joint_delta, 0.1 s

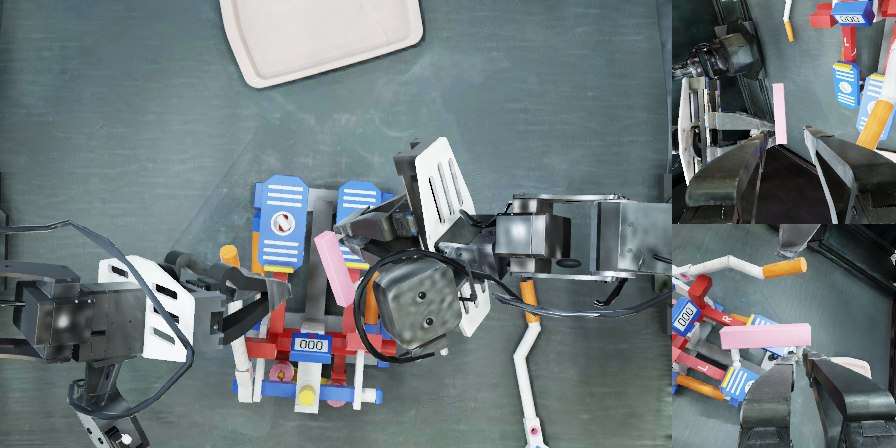R joints -4 -12 24 2 26 -32, 16 -14 252, 2 78 -63, 87 30 39, 4. L joints -8 -20 26 11 34 83, -27 52 284, 0 -78 -63, 14 62 -77, 28. Camera 3 6 871, 3 -2 -100, 0 -100 2

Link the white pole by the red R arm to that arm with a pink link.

R501498491510500489496 L505504487498504500501
